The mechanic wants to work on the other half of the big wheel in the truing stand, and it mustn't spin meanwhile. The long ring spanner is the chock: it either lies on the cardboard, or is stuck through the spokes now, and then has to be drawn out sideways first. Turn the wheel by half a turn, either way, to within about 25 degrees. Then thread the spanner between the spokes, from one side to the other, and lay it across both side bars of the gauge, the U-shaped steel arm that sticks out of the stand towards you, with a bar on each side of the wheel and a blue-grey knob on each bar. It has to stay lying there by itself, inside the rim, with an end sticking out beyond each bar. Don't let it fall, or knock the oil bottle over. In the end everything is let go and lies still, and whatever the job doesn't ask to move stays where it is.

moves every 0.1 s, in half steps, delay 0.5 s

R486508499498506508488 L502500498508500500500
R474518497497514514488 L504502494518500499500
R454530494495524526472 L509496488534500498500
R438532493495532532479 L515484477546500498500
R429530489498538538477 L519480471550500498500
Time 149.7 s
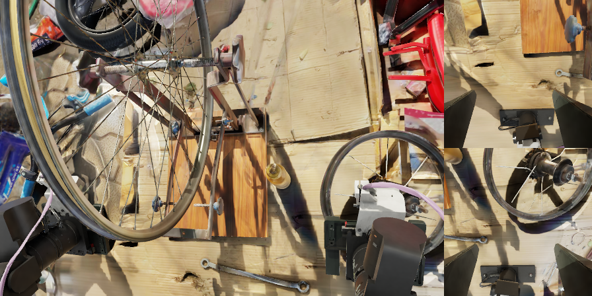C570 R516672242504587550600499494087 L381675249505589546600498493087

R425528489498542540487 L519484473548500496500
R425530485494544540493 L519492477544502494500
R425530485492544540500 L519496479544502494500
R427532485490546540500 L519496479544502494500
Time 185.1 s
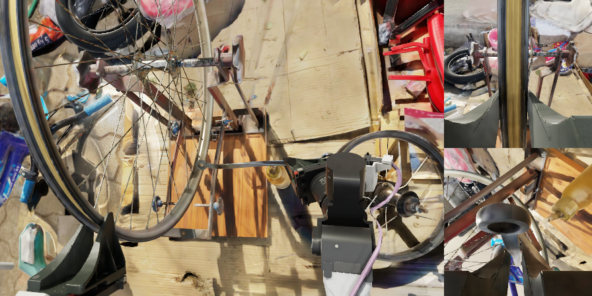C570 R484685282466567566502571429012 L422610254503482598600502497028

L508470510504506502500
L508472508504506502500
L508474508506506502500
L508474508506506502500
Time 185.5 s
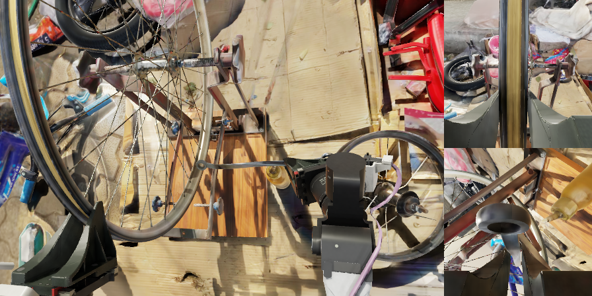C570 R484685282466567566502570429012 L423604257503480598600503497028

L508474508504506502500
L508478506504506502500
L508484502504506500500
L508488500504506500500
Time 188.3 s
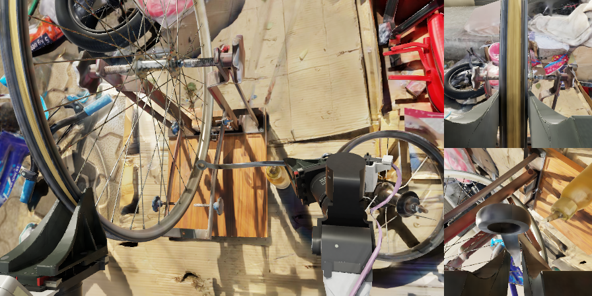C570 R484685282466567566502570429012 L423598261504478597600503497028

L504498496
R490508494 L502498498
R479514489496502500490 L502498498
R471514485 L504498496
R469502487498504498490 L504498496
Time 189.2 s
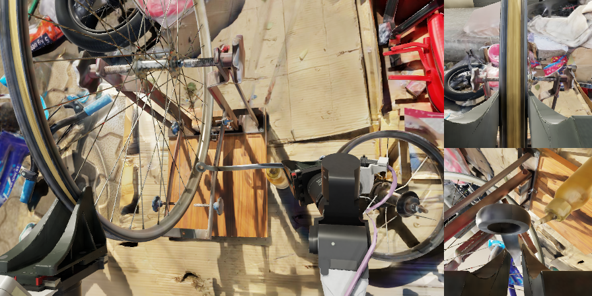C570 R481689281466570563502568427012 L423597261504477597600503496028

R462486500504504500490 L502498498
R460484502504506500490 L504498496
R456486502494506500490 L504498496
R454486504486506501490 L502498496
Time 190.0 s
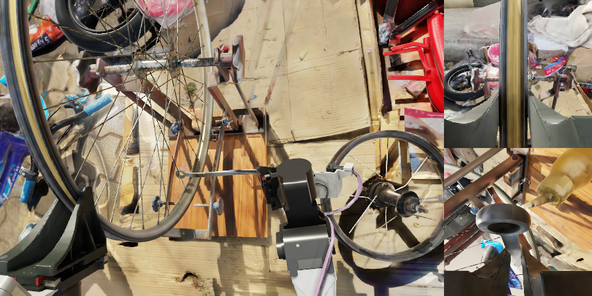C570 R467692278467573560503565424012 L423597261504477597600503496028

R466488509490504498490 L502498496
R479484517494506498490 L502498498
R483486513492506496490 L502498498
R478486511494504496490 L502498498
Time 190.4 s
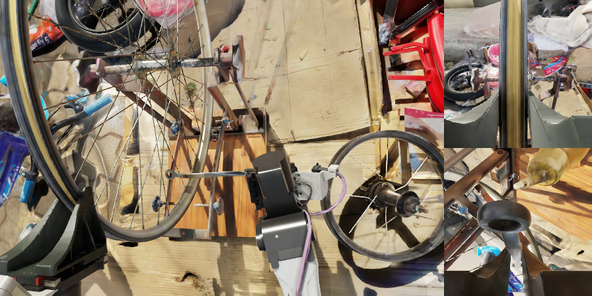C570 R459692277469581550502553415012 L423597261504477597600503496028

R481488513496504498490 L502498498
R484488511498504498490 L502498498
R484488511496504496490 L502498498
R482490509496502496490 L502498496
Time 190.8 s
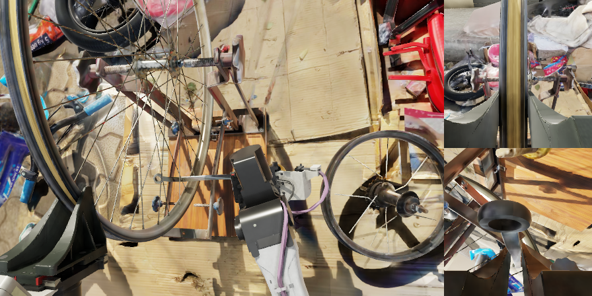C570 R453693276470586541502543410012 L423597261504477597600503496028

R482490511496502498490
R488492511
R495490512
R497490512
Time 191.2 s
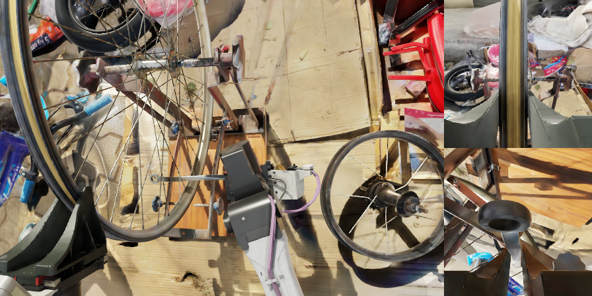C570 R450693276472589536502538407012 L423597261505477597600503496028

R498490510
R498490510
R498492510
R498492510
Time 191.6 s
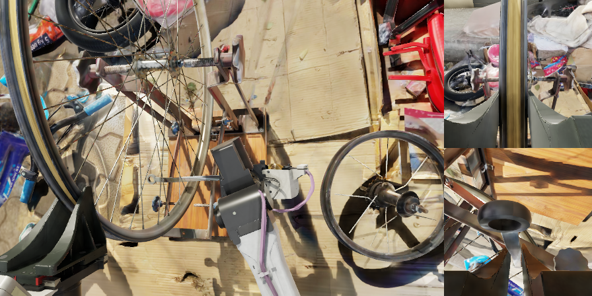C570 R447693276474591532502534406012 L423597261505477597600503496028

R498492510
R498492510
R498492510
R498492510
R498492510
R498494506
R500496504
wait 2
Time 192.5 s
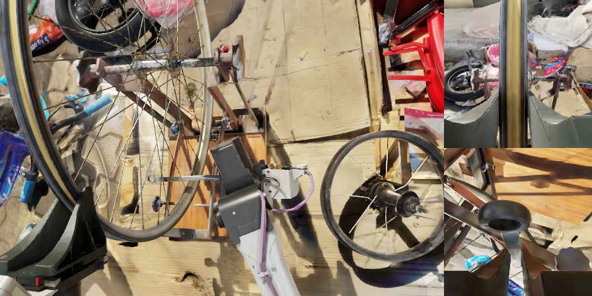C570 R447693276474591532502534406012 L423597261505477597600503496028

hold
hold
R500504498500500496490
R502510496500500494490
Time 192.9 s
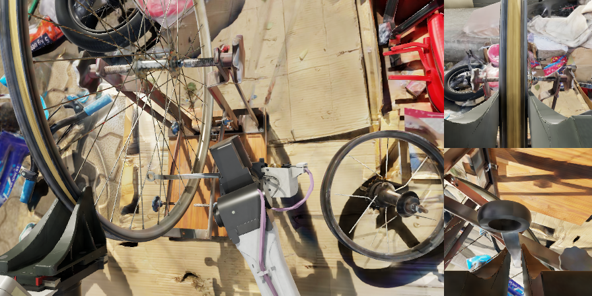C570 R447692277474591533502535406012 L423597261505477597600503496028

R504514494502500492490
R506518492500500492490
R506518492500500492490
R506518492
R508522492
R510526490
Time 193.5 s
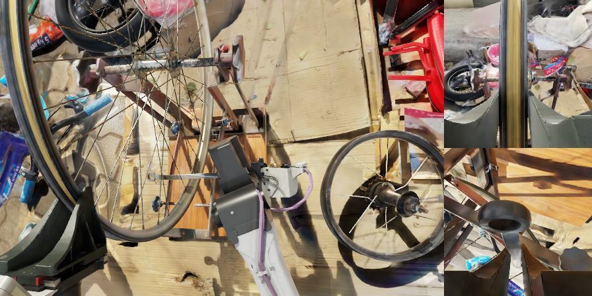C570 R447692277475591534502535406012 L423597261505477597600503496028

R511528485498500494490
R500500500500500500490
hold
hold
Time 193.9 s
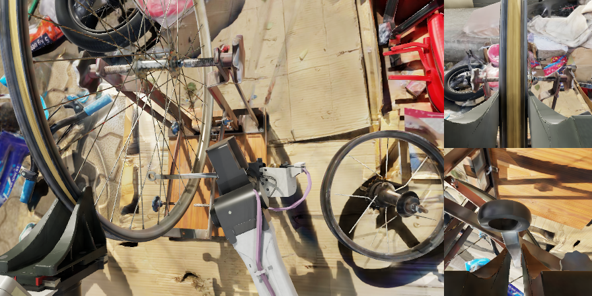C570 R447693277476591535502536407012 L423597261505477597600503496028

hold
hold
hold
L502498498500500500540
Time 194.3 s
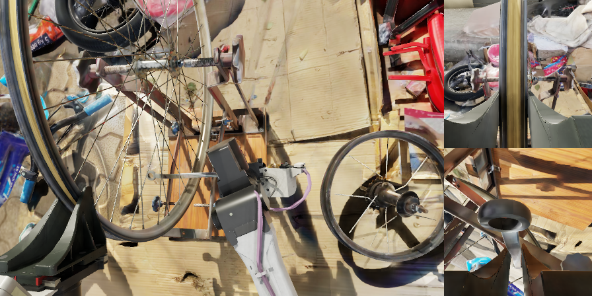C570 R447693277476590536502537407012 L423597261505477597600503496028

L502498498500500500540
L492502502498494500540
L482508511496488500518
L481510513494486500510
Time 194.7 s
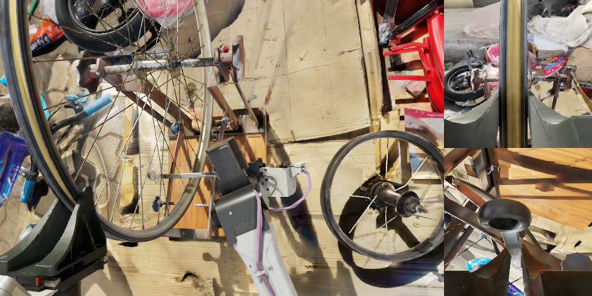C570 R447693277476590535502537407012 L423597261505477597600503496028

L479510513494484498500
L477510513494482498500
L475510513494482498500
R500500500502500500540 L475510513494482498500
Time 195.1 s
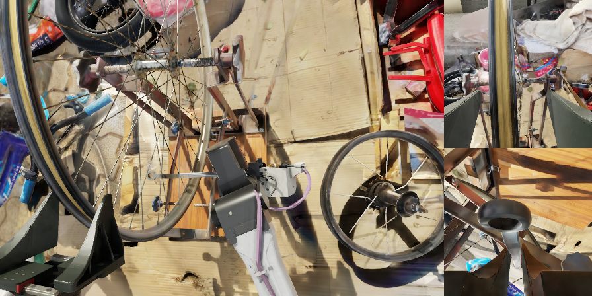C570 R447693277476590535502537407012 L426596259512475596599504489074

R500500500502500500540 L475510513494482498500
R500502500502500500538 L475510513494482498500
R502502498500500500511 L475510513494482498500
R502502498500500500506 L475510513494482498500
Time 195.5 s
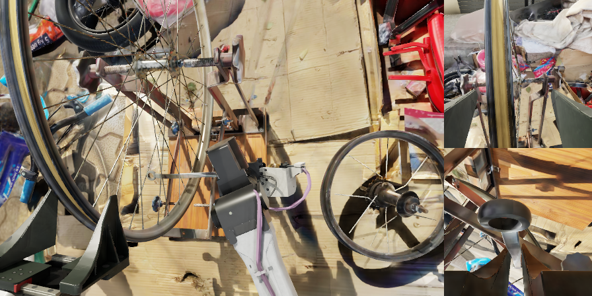C570 R447693278476590535502537407012 L427596259513474596599504487084

R502504496 L478508511496484498500
R502504496 L484508511496488498500
R502504496 L488508511496490500500
R504486498 L490496492496490500500
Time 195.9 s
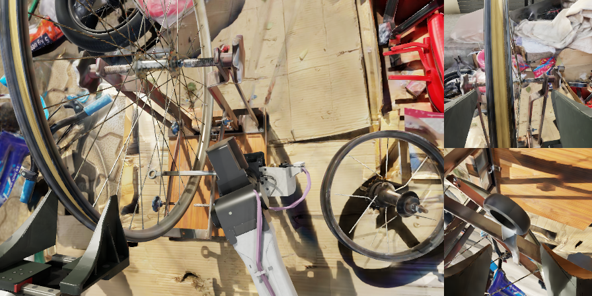C570 R446693278476590536502538407057 L426596259513475596599504487084

R506468502 L489484474496490500500
R508446498 L486468455498490498500
R512444493 L483458441500488498500
R521446485502500500500 L480462447498486500500
